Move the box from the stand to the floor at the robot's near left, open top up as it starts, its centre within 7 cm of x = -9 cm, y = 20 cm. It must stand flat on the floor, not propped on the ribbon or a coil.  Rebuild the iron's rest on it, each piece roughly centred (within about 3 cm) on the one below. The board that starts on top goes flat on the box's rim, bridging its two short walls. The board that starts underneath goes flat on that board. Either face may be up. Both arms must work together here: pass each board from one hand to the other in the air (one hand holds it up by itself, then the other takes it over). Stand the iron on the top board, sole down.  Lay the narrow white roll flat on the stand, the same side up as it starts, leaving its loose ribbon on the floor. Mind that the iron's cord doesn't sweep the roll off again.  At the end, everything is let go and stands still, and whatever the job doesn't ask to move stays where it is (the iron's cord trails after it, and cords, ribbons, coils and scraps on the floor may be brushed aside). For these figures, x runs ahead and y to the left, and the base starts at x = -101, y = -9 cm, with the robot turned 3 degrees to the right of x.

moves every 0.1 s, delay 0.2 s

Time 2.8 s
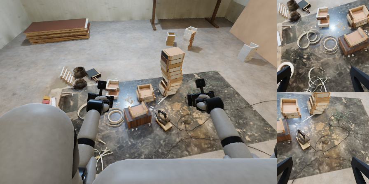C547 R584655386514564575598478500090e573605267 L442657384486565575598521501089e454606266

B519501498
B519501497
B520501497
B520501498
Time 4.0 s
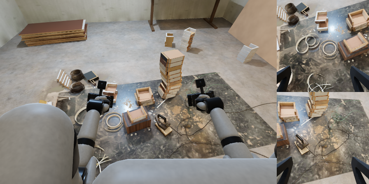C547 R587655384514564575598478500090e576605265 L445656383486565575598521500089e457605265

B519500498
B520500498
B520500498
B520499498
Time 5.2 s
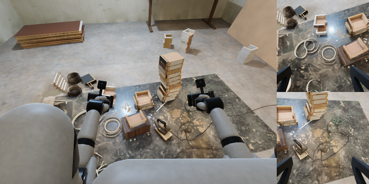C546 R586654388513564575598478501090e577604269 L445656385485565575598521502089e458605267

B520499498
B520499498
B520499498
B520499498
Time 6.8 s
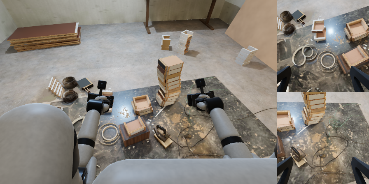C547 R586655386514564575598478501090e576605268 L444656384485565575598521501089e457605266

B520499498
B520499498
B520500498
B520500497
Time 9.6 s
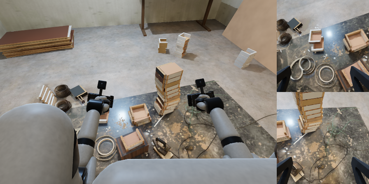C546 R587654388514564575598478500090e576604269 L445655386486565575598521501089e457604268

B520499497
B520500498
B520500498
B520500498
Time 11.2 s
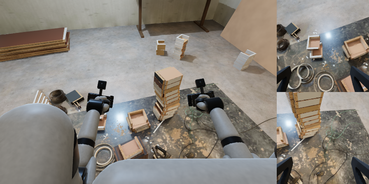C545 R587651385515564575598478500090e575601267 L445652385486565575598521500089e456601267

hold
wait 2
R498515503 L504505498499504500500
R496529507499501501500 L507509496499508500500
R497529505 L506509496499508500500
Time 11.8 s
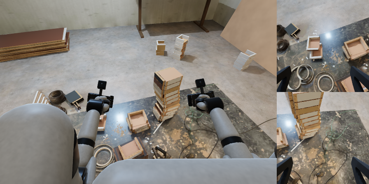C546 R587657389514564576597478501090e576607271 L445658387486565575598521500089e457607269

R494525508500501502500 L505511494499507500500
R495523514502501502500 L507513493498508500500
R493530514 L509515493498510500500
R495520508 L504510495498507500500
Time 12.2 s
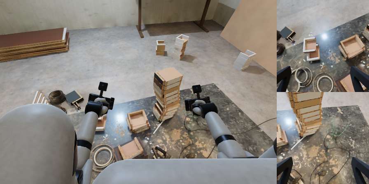C546 R586671390514566574598479500090e572605276 L447661386493565576597521491089e454607268

R493518510500500502500 L503509495498506500494
R494522514500501502495 L506510495499508500494
R490526511499500503500 L509513494499510500495
R483516515501498503500 L504511496499506501500
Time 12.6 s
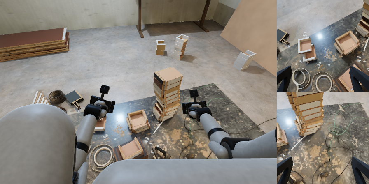C546 R586682392515567573598480498089e567600287 L450664384501567574596520481085e451607266

R488510512e486516505 L502511496
R496518504e489519503 L506513495499505499500
R495516506501501501500 L506510496499504499500
R490523506500499502500 L506513495498506500500
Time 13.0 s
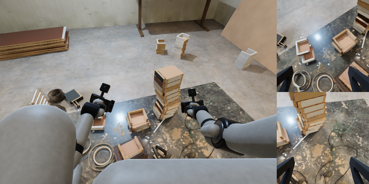C547 R585679391514568572598482497084e562590293 L452657381507567574594521473083e447602262

R494519509500500501500 L504511496499504500500
R496523506500500501500 L504514495498506500500
R497520507500501501500 L504512497499504499500
R497515505 L501510497
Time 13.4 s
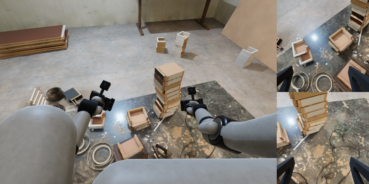C546 R581676392512568573599484499084e560587293 L451650376511568573592520467083e443599257

R497518504500500501500 L504510497500504500494
R497516507500501501500 L502508497499504500494
R496524505500501502500 L503512495498506500500
R496520507500501501500 L503510498499504500500
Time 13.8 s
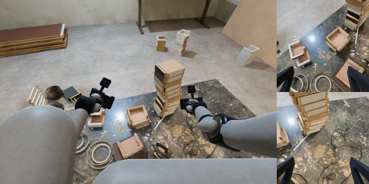C547 R581674395513568572599484497084e558586295 L453644379516568572590520462080e439598260

R496524505500501502500 L503512497499505500500
R497520508 L503508499500504500500
R497514506 L500507499
R496519504500501502495 L502510498500505500500
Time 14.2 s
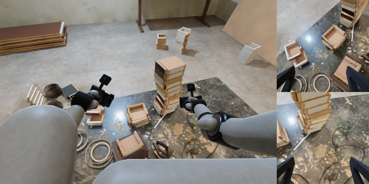C546 R581675396513568572599485496084e560587296 L456640377521570569588518455077e436597259

R496517506500501501495 L503507497499504499500
R495524505500501502500 L503509497499505500500
R496520508500501501500 L503508499500504500500
R495525505500501502500 L504513497499506500500
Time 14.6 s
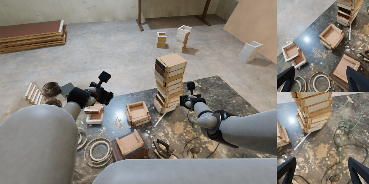C546 R580670398513569571599486495079e558583297 L457631377524570567585518450077e432592260

R496520508500501502500 L503509498499504500500
R497514506 L501507499
R496518504 L503508498500505500495
R497516506500501501500 L503508497499505500495
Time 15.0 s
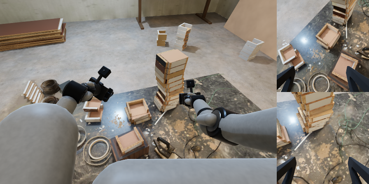C547 R578669403512569571599487496079e559583301 L458626377527571565583517447077e430590262

R495524504500501502500 L503509497499506500500
R497519507500502502500 L503508499500504500500
R495524505500501502500 L504512497499505500500
R497519508500501501500 L503509498499504500500
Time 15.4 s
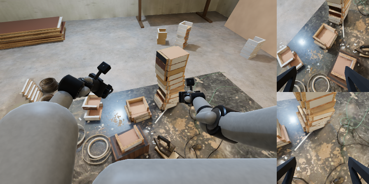C546 R581666402511570571599488496079e561581300 L462618375532571563579517441072e430585261

R497514506 L501507499
R496519504501501502500 L503510498500504500500
R496516507500501502500 L504509497499504500500
R495524505 L504511497499506500500
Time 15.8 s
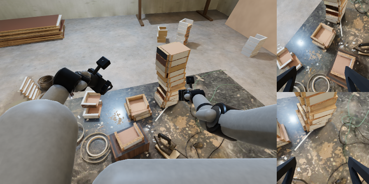C546 R578665401512570570599489494079e558581298 L461613372535572560576516437072e424583261

R497519508 L504508498500504500500
R495525506501501502500 L505513496499505500500
R496520507500502501500 L504510498500504500500
R496514506 L501508499
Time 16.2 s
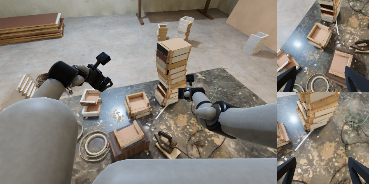C546 R580663408511571570599490493079e561579305 L465607376539572557571515432072e424580268

R495517505501500502494 L504511497499505500495e491509503
R497515507500501502494 L505509496499505500495e491508504
R497524504500501502500 L504512496499506501500
R496520507499501501500 L503512497499504500500
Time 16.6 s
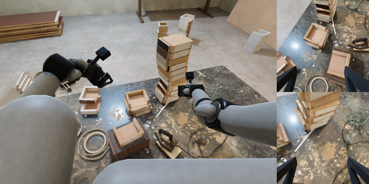C547 R579660401513570570599491492077e558578297 L466602368542572555568515428071e421576261

R494525505500501502500 L505515496499505500500
R495519509500501502500 L504511498500504500500
R496515507 L503509498
R496519505501500501500 L504513497499505501500
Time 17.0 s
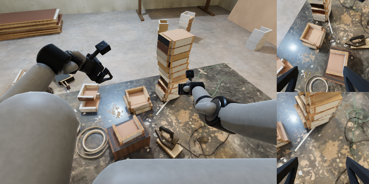C546 R576657407511571569599493492073e558576302 L466594370545573551564514424067e418570265

R496516507500501501500 L504512497499504501500e493508504
R494524504500501502500 L506517495498506500500
R496520507499501501500 L503513498499504501500
R495524505501501502500 L505519496498505501500
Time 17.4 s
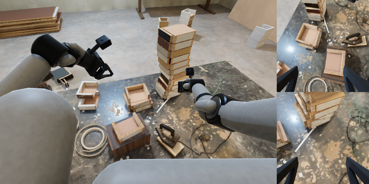C546 R575656411511572569599493491073e557576305 L468589371548574547559513420067e416567269

R496519509499501501500 L504514497499504500500
R496515506 L502512497
R496519505501501501500 L504517496498503501495
R496515508501501501500 L503514497499503501495e496511503
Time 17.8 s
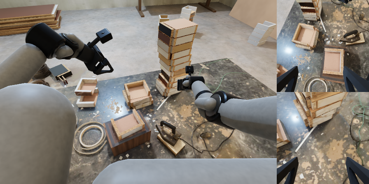C546 R574653410511573568599495490073e556574304 L469583368550575543554512417067e413561269

R495525504501501502500 L506520495498505501500
R497522505498502501500 L502516498499503501500
R496525504501501502500 L505521496498504501500
R496518507500501502500 L502515498499503501500
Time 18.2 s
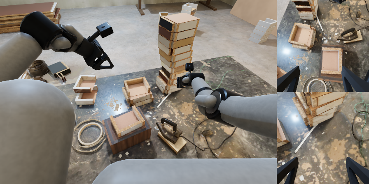C546 R574647412510572568599495490073e557569306 L471575367551576541551512415063e414552270

R496513507499501501500 L501512498
R498507505 L499507500
R495514506502500501494 L503516497498502500500e498509501
R496517505500501502494 L502514497e498508501
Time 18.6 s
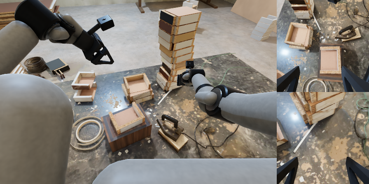C546 R575646412510574567599496489073e558570305 L474572365552577537547511412063e415551270

R495525504501500502500 L503519496498503501500
R496521504499501501500 L502515498
R496513506 L502512498
R494517506500500502500 L502517498499501501500
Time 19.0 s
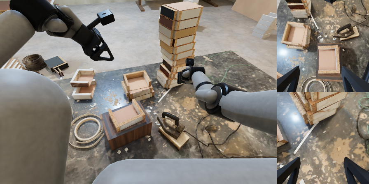C546 R573641414510573568599497488066e556566306 L473566364553578534543510410063e412543272

R495515508500501502500 L503514498
R497514504 L502513498
R496522503500501502500 L503520497499501501500
R496515507500501501500 L503518497e501514501
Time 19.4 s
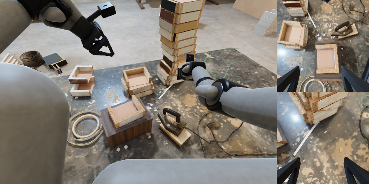C546 R571638417510574567599498488066e556566308 L474563364552579533543509410063e413542273

R494525504501500502500 L506528495497502501500e501517501
R496519505500500501500 L502518498
R496513505499501501500 L500511500
R496510506 L500510500499500501500
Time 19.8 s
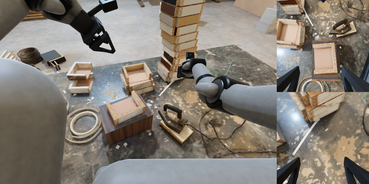C546 R572637417510574567599499486066e556565309 L477560363553580529539507408063e413538275

R507495512504503500500 L504524497498500502500
R518486513508505500500 L507536495497500503500
R519485510507504499500 L506532495497500503500
R505490496504500499500e487550480 L506530496498499503500
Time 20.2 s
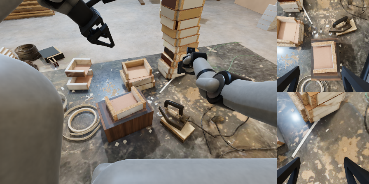C546 R571630416511573567599499484066e553563306 L475557359551582528539507408063e412534273

R492503478500497500500e482567469 L505533497498498504500
R485518472497497502500e485556472 L506529496498499502500
R480525467495496503500 L505526496498499502500
R483516466496494501500 L504523497499499502500e501503501
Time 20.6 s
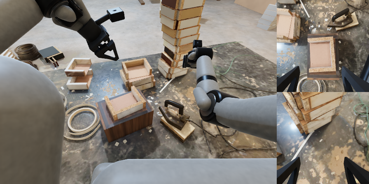C546 R575620416514567573598498483066e551576300 L477569358547585525540505409063e413538274

R484507465499494500500 L506527496498499503500e502503502
R492508475499496500500 L504518496
R496514473497497499500 L502515500499499502500
R490512468497496499500 L502521500499499503500
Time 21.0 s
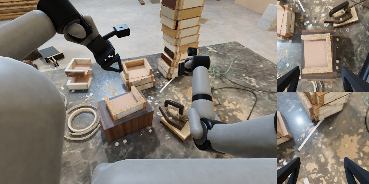C546 R566624405506569572600501490066e548590289 L479578356544587523541503409063e413541275

R485509464497494499500 L505528497498499503500
R491509475498496500500 L503520497
R494510474498496500500 L503519498498499501500
R488508470498494500500 L503524498498499502500e503505503
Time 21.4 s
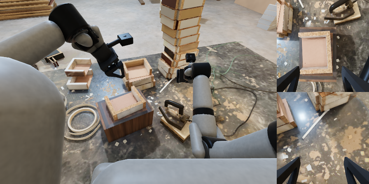C546 R562626395503571570600500496066e549598281 L480585355541588523541504409063e414543276

R484509464497493500500 L505529496497499503500e504506504
R490510474497496500500 L503518498
R490509474498491500500 L505518499500499502500
R485506470498485500500 L503529499499498504500
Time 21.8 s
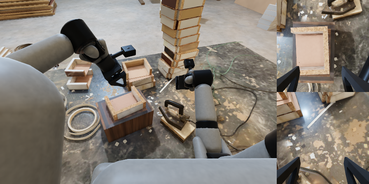C546 R558628383498573568600499503066e552604271 L482595353539590519542501409063e416546277

R489507473497487499500 L505530495497499503500
R494509479497487498500 L506530495497499502500
R492504482498484499500 L505531498498498503500
R494503486498487499500 L504528497498498503500
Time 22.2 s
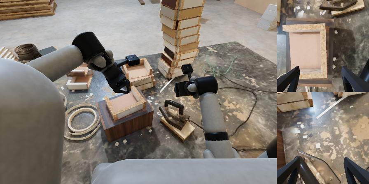C546 R553629374488575566598499519066e561606264 L484604352535592518543501410063e418551279

R497504489498488499500 L506528494497499502500e507509505
R494502491499487500500 L504525498498499503500e507507505
R496500492500487499500 L504524498498499502500
R497498496500492499500 L505513499
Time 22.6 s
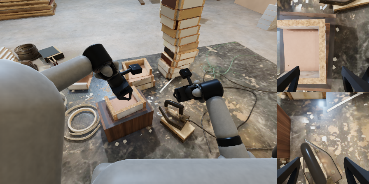C546 R551631368477577560593500536066e571605261 L485614351531594516546501411063e420555280

R497499496499491500500 L502513499500499501500
R495499496499488500500 L502514498499499502500
R497499496500488499500 L503516497
R498500496500491499500 L502512498
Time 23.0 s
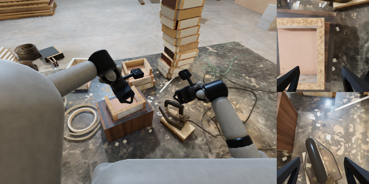C546 R550631366470577556588500548066e578603260 L487619351529594516546500411063e422557281

R496501494499488500500 L500507500
R495501493498484500500e528483503 L500505499e501496502
R498500494499487499500e525483504 L500503500e501495503
R501501494499487498500
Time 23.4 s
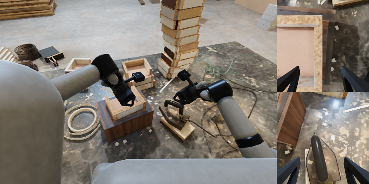C546 R548630364461577550579500561066e585599260 L487623350528595515547500412063e423559282

R498502492498485499500 L499499502
R499502495499489499500
R501501498500496499500
R499502498
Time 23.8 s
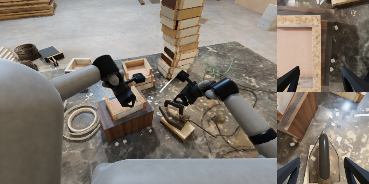C546 R548630362454578541566500575066e594593261 L488624350528595514546499411063e423558282

R498502498
R498502498
R498502498
R499501499
R499501499
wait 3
L501510503
L501519504
L502529505
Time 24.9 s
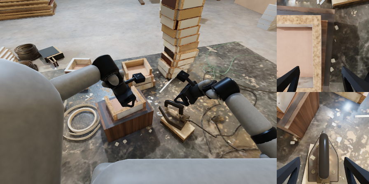C546 R548630362453579540565499576066e595592261 L487624350528595515547500412063e423559282

L505536501
L504535500
L503532499
L503527499
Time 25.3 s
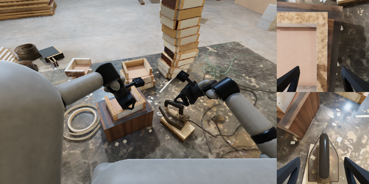C546 R547630362453579540565499576066e595592261 L487634353528595515547500412063e425562283

L503525498
L503515498499501501460
L502508497499501501460
L503503498500501500460
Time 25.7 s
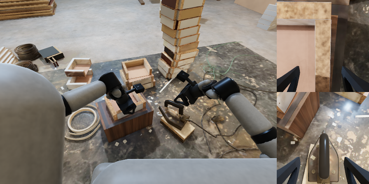C546 R547630362453579540565499576066e595592261 L487643353528595515547500412056e428567283

L501502499500500500470
L501502499500500500483
L501502499500500501483
L501503499500500501483
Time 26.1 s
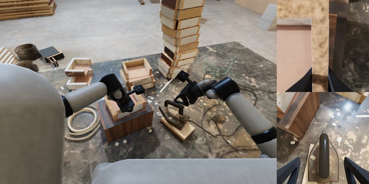C546 R548630362453579540565499576066e595592261 L488644353528595515547500412018e428567283

L500502499
hold
L500492500502497502490
L500481500505495504490
L494475504509491505490
L484473511513488506490
L472482511513486507490
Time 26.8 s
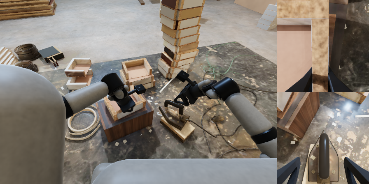C546 R548630362453579540565499576066e595592261 L488640352524595520551505414018e428568281

L469491509512487507490
L466495508511486506490
L465495507511485505490
L464497503510484503490
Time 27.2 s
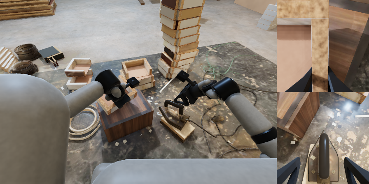C546 R548630362453579540565499576066e595592261 L478632357511592539564523426018e426573277

L464501498509484501490
L477503495505490500490e499516481
L478505493503490499490
L472503494505487497490
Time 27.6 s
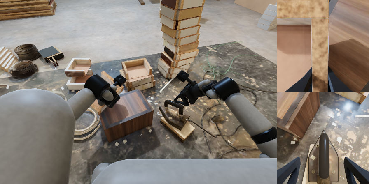C546 R547630362453579540565499576066e595592261 L462631359496585553578536448018e425583267

L473501497505488499490
L478506492503489496490
L477506490504487494490e515527474
L474504493504488497490e515524477
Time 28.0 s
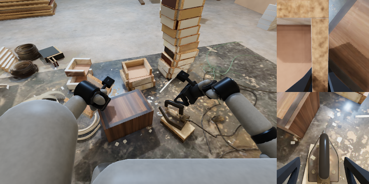C546 R548630362453579540565499576066e595592261 L451632357489583555586536463018e426588259

L478508490503489496490
L476508489503487494490
L474505492504488496490
L477505492504488496490
